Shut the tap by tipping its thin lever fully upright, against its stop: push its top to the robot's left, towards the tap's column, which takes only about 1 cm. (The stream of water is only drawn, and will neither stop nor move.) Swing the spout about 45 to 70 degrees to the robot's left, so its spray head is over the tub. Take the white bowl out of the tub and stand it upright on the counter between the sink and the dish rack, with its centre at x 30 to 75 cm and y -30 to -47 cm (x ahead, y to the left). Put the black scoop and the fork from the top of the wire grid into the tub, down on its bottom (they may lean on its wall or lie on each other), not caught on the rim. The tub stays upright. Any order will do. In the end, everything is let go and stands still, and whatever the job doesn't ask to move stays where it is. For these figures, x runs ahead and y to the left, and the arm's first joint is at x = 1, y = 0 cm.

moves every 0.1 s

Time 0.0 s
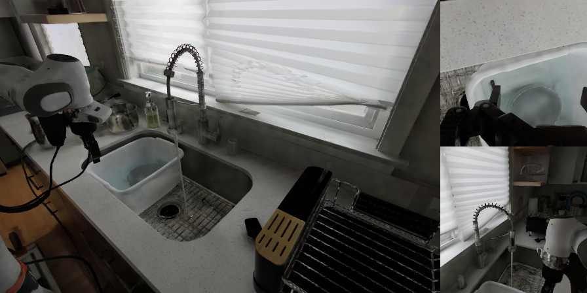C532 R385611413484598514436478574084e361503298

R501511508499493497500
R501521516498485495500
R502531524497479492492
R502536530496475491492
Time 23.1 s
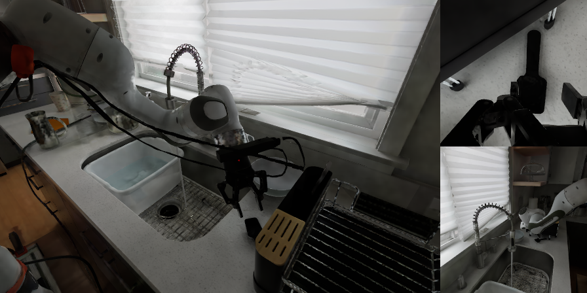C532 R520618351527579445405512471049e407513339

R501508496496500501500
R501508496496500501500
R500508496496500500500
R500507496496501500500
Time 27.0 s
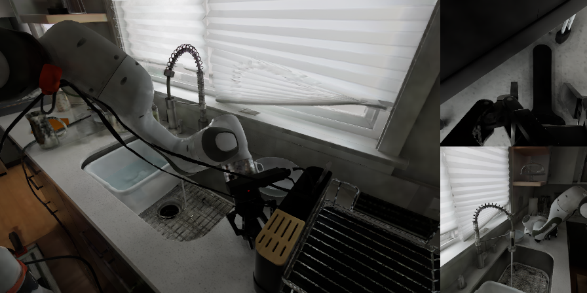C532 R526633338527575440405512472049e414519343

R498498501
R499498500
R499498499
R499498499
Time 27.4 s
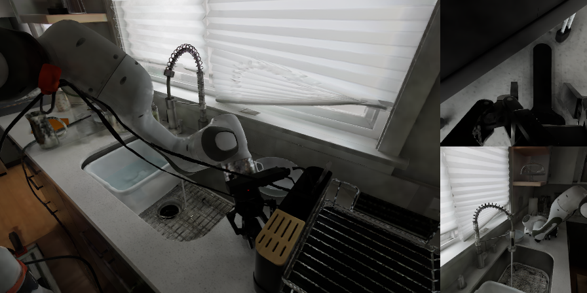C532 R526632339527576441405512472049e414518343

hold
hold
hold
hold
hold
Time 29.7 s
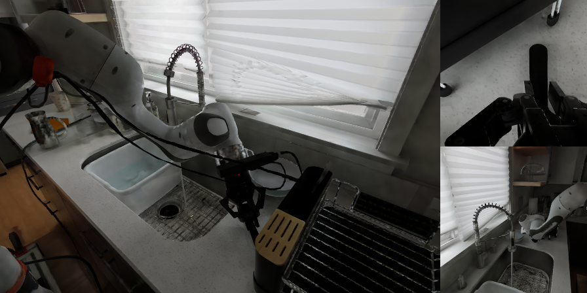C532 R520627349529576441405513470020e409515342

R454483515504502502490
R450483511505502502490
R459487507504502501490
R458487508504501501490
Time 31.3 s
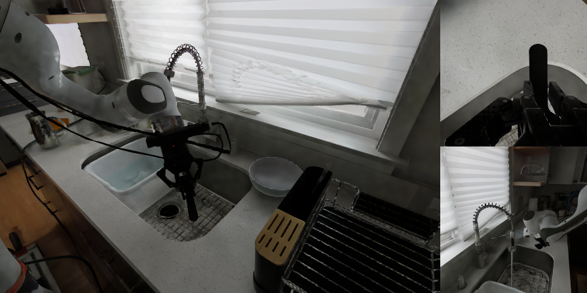C532 R477612363529581449406515470020e385502320

R456491513502503502490
R451490516502503503490
R460492514502502503490
R459492514502502502490
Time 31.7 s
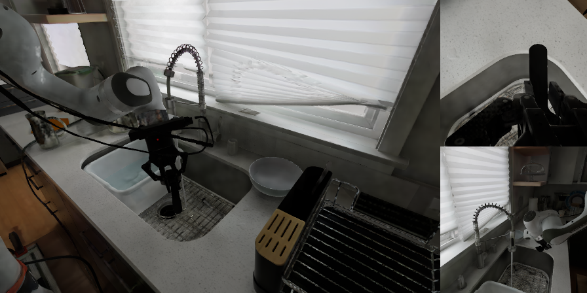C532 R466610367529581450406515471020e381501316

R457492514502503502490
R452491516502503503490
R460493514501502503490
R460494516501502503490
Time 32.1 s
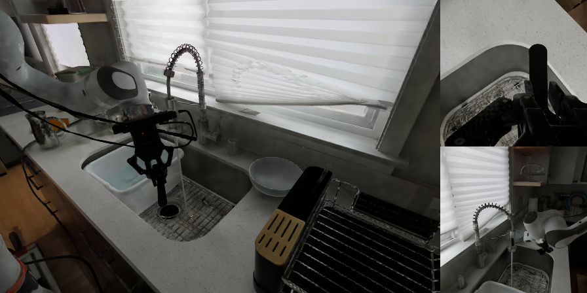C532 R455607371529581450406515471020e378501313

R458495518501502503490
R453495521501503503490
R461496517501502503490
R461497520501502503490
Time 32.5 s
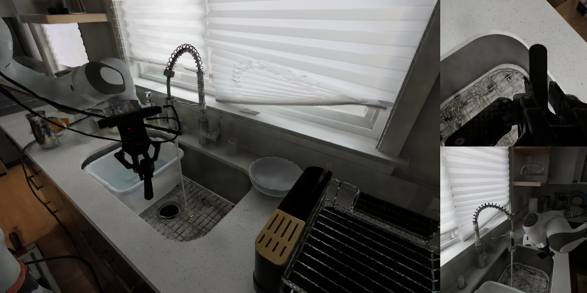C532 R445606376529581450406515470020e376501312

R461498523502503503490
R457499527501503503490
R465499523501503503490
R466500527500502503490
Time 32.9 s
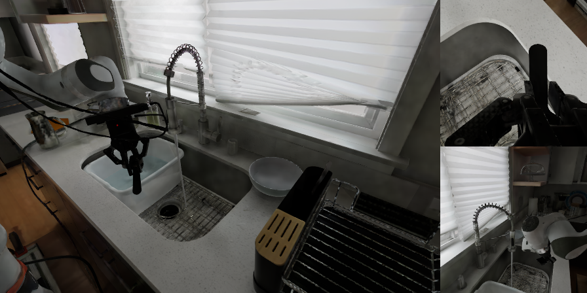C532 R435605381529582451406516471020e375501313

R466503532500503503490
R463506537500503503490
R470506532499503504490
R471510535499503504490
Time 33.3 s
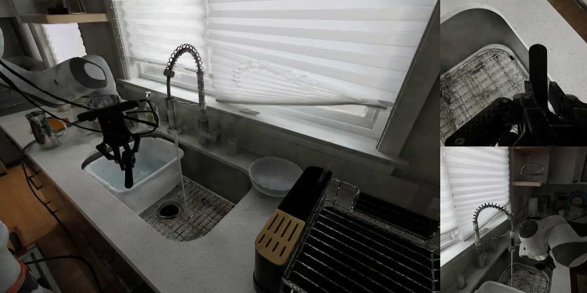C532 R426606389530583452406517470020e375501316

R472512538498503504490
R469515543498503504490
R474513536498503504490
R475515538498504503490
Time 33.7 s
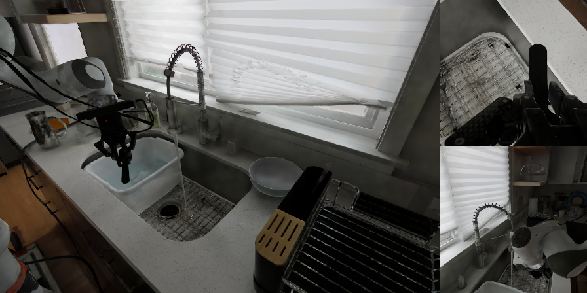C532 R420609397530583452406517470020e377502324

R476517541498504503490
R474519545498504504490
R478517538498503504490
R478520539498503504490
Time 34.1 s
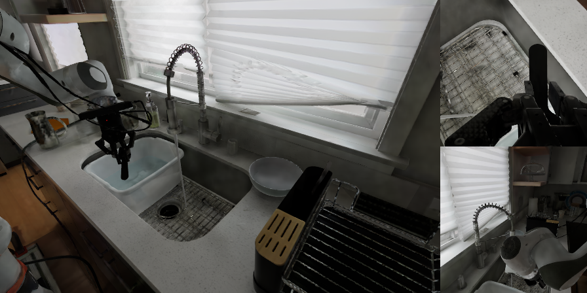C532 R415613407530583452406517470020e378504333

R478522540498503504490
R477525545498504504490
R480521538498504503490
R480526538498503503490
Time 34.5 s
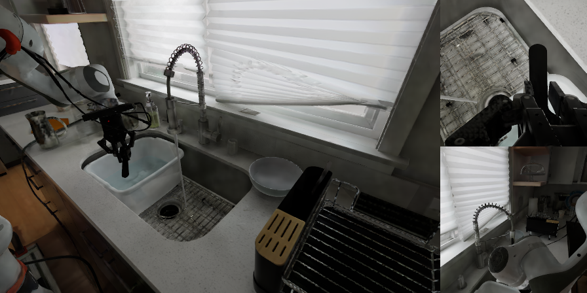C532 R411619416529583452406516470020e380507343

R480529538498503503490
R478533541498503503490
R482528534499503503490
R483532534499503503490
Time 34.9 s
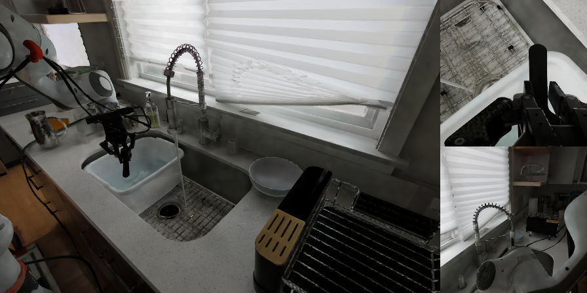C532 R407625424529582451406516470020e381512352

R484536534500503503490
R483542537500503503490
R485536531500503503490
R486540528500503503490
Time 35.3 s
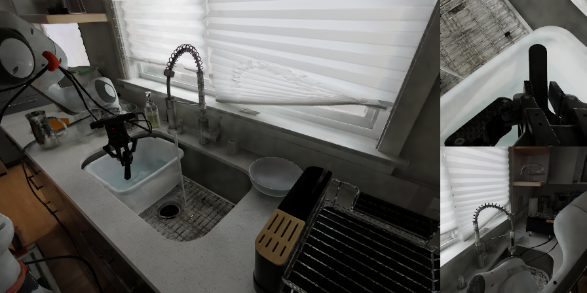C532 R404634431528583451406515471020e382517361

R488544527501503503490
R488549527502502503490
R490541522501502502490
R491544518
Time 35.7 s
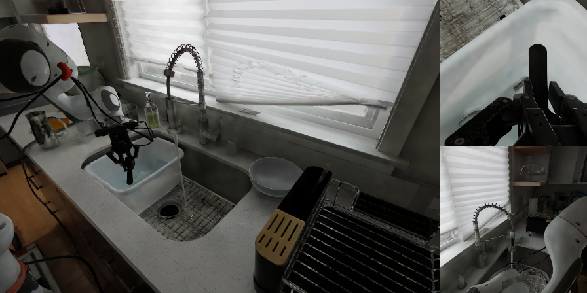C532 R402645436527584452405514472020e383523367

R493546517501502501490
R495552516
R497543513
R498545512501501500490
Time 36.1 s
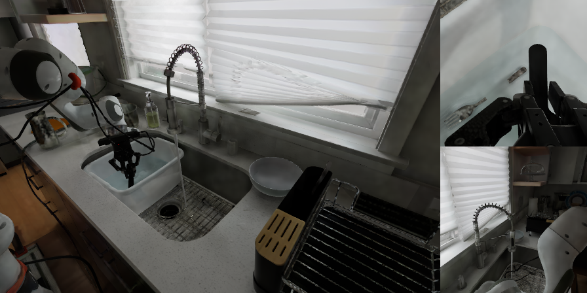C532 R400657438525584453405513473020e383529373

R500547511
R500551511502501500490
R500552508
R500548506
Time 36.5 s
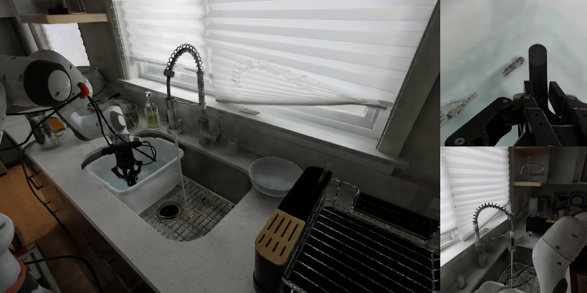C532 R400669439524585454404512473020e384534377

R500542505
R500533506
R499527504
R499523503
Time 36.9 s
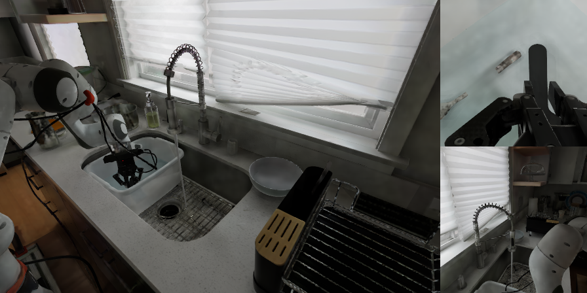C532 R399677438523586454404512474020e385538380

R498520502
R499518501
R499518500
R500516501
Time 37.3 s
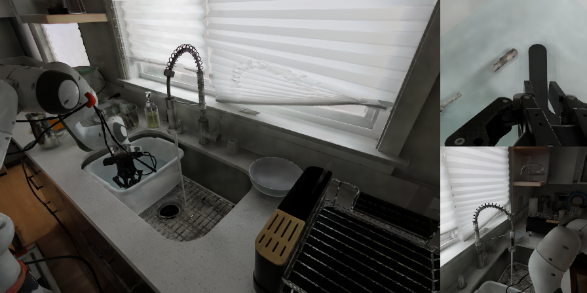C532 R398679438523586454404512474020e385540381

R499515499
R499514497
R499513497
R500511498
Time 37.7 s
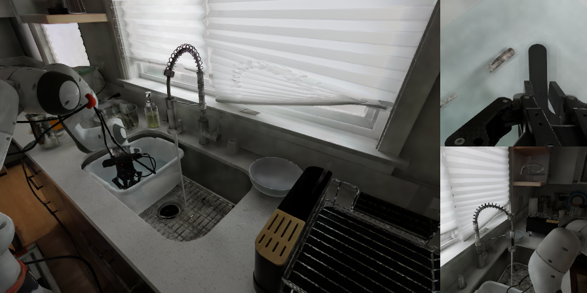C532 R397681437523586454404512474020e385540381

R501510499
R502509499
R502509499
R502509499
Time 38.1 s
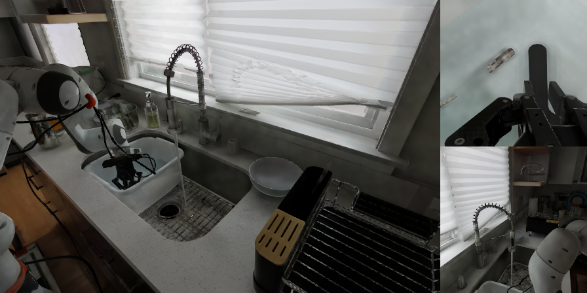C532 R397682437524586454404512474020e384541381

R501508500
R500506500500500499521
R500504501500500499521
R500503501501500500521
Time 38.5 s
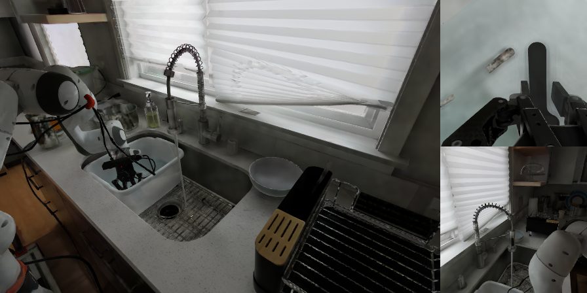C532 R397683436525585454404514474031e383541382

R501502501500500500513
R501500501500500500505
R501498501
R500498501
R500498501
R500498501
R500498501
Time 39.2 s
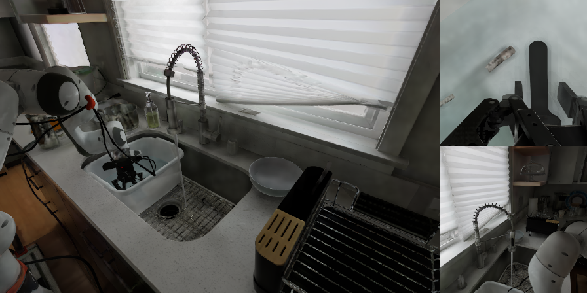C532 R398684437525585454405514474040e383542382

hold
hold
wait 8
R495478507
R490458516
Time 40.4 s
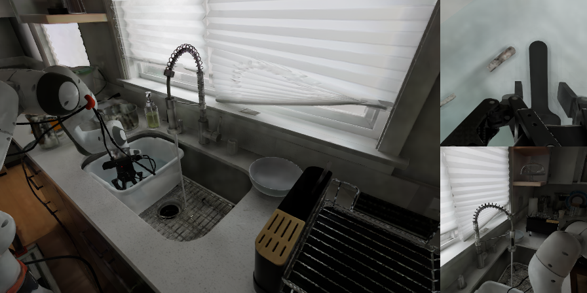C532 R397682437525585454405514474040e383540381

R491438513505495503500
R493426505510490506500
R499421489513487509500
R504421475514485510500
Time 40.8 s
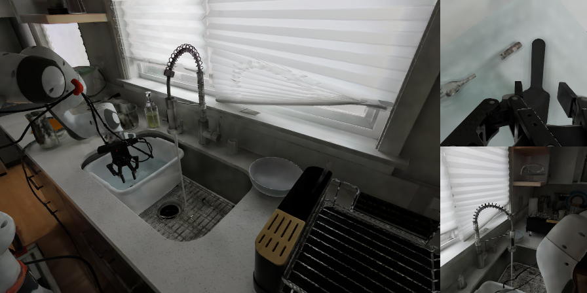C532 R396662443526589463407514466040e382529372

R513428461514486510500
R518435451513487509500
R523445442511490508500
R525452438509493508500
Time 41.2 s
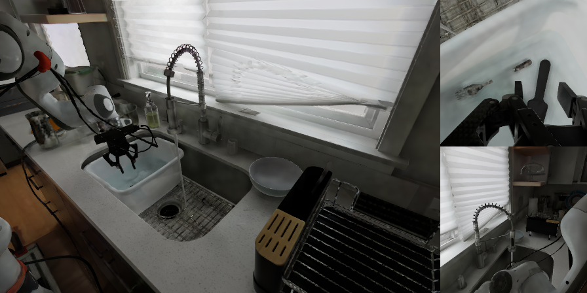C532 R404642433525594475411512456040e382512351

R525463442508495507495
R524472448507496506495
R522479454507496506500
R513487468506497505500
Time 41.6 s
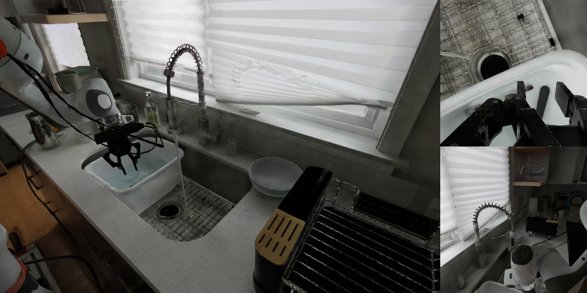C532 R413633418524595480413512453035e380504334

R515492471506498505500
R519496472506498505500
R525498469507497506500
R519499477506498505500
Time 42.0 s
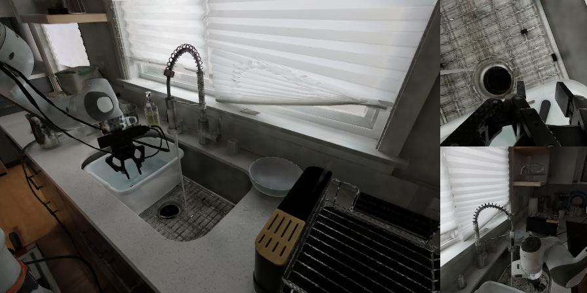C532 R420632410522596482413511451035e378502326

R521502477507497505500
R522505478507497505500
R528509475508496505500
R521507481507497504500
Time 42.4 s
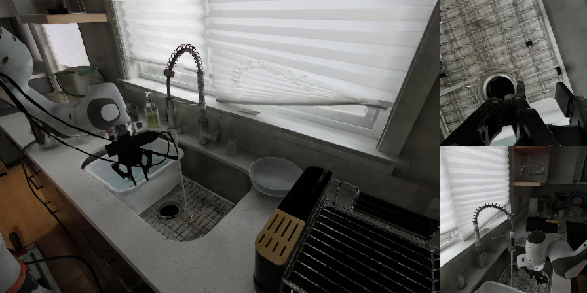C532 R428633402520597485414510449035e378502322

R523511482507497504500
R525514483507496504500
R530518481507496504500
R524515486506497503500
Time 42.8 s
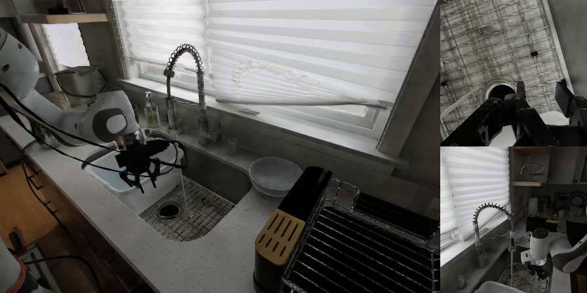C532 R436637396518598489416509447035e380502321

R527518490506497503500
R531522495507496503500
R537527495507496503500
R530523497506497503500
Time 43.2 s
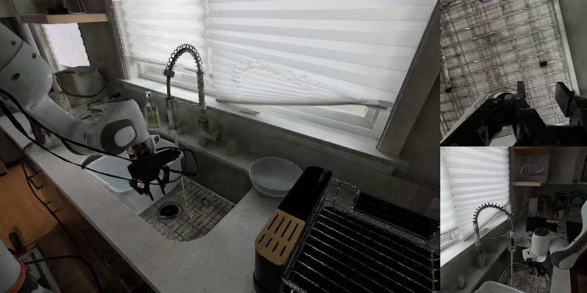C532 R445642393516598494418510444035e384502323

R531525501505497503500
R534525508506497503500
R541527512507497503500
R535522511505498502500
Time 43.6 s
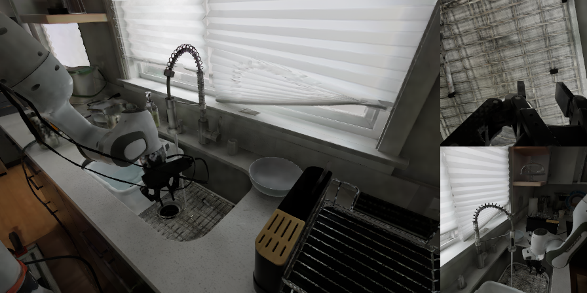C532 R452648393513599498419510442035e389505330

R538524513504498501500
R540525517504498501500
R545527520505498501500
R537523517504499500500
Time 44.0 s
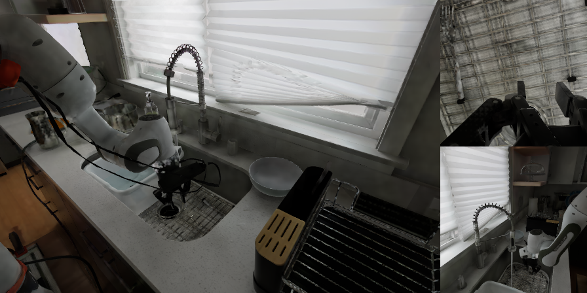C532 R461654395512599500420509440035e396508338

R538525519504499500496
R538526523504499500500
R542527527505499501500
R535522522504499500500
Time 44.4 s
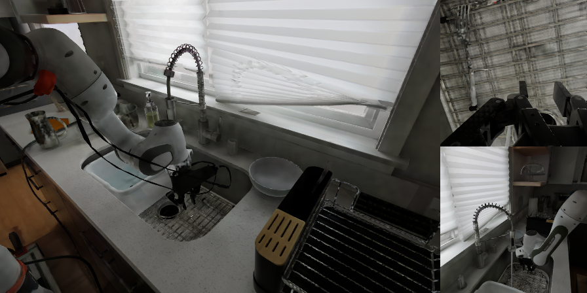C532 R470660400511599501421510439031e403514345

R536523523504499500500
R537524526504499500500
R539525528505499501500
R534521524505499501500
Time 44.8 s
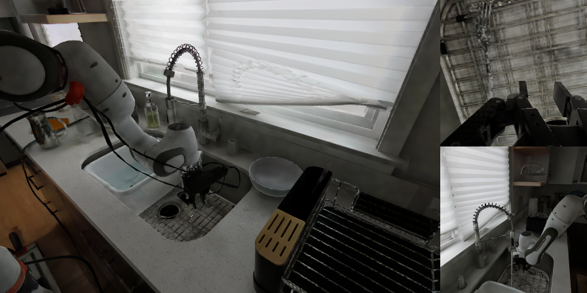C532 R478665406511599503422510438031e410520350

R531521521504499501500
R527518519503499501500
R524516518503500501500
R521514517503500501500
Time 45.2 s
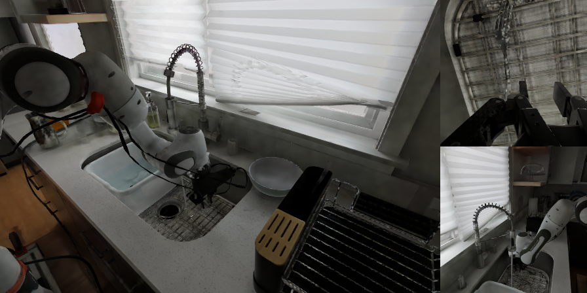C532 R485670411511599505423511437031e415525353

R518512514503500501500
R515510511503500501500
R514509509503500501500
R513508508
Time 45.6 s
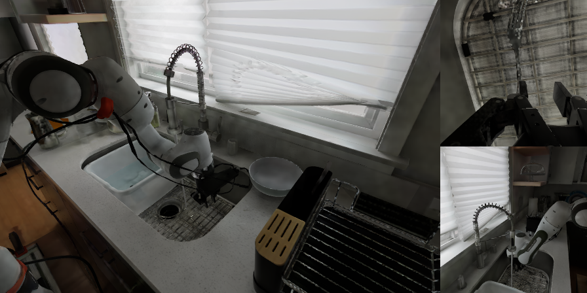C532 R488672413511599506423512437031e418529355

R513508508
R512508508
R510507507
R508506505
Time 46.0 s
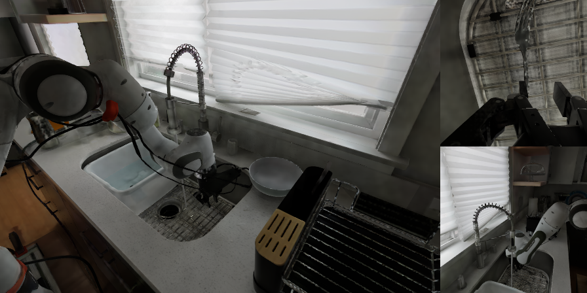C532 R490673415511599506423512437031e419530356

R506505504
R505504502
R504503502
R504503501
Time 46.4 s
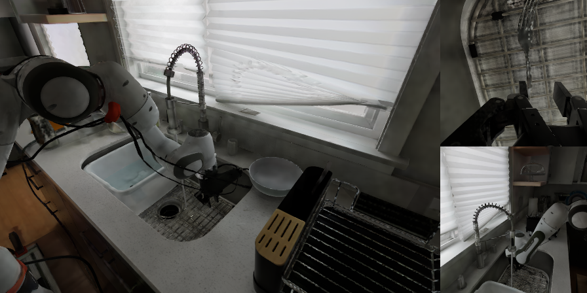C532 R490674415510599507423512437031e420531356

R503502501
hold
hold
hold
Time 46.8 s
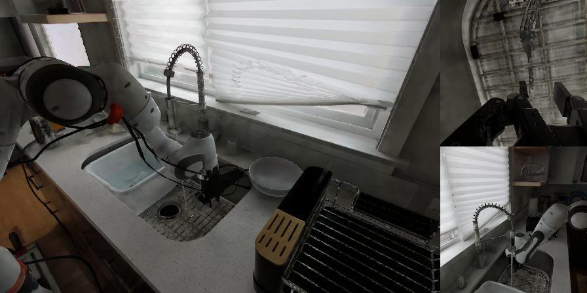C532 R491674416510599508423512438031e421532356

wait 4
R502512501500499500500
R503522502
R505530503500498500500
R506526503
R507524504
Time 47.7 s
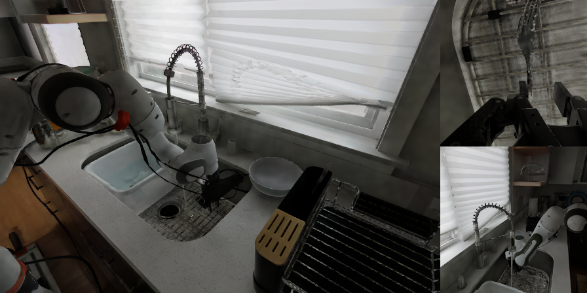C532 R491681416508599507424511436031e423536358

R507520505
R506517505
R506515505
R505513504
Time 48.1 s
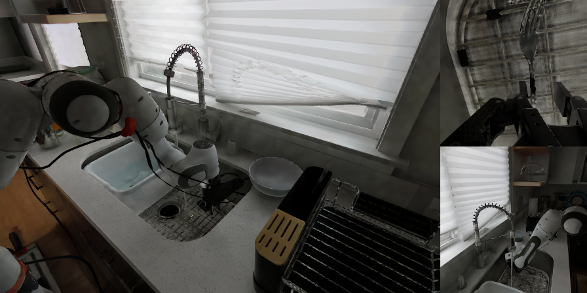C532 R492686416508599507424510436031e425540359

R505512504
R505512504
R505512504
R505510503
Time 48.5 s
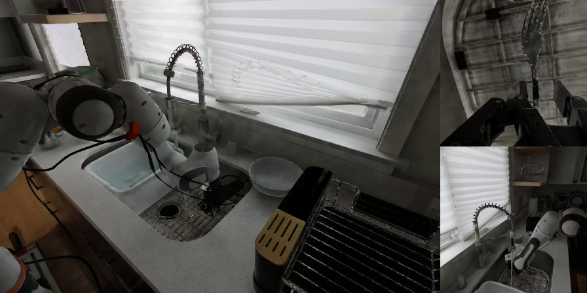C532 R492689416508599507424511436031e426542360

R504507503
R504505502
R503505502
R503505502
R502505502
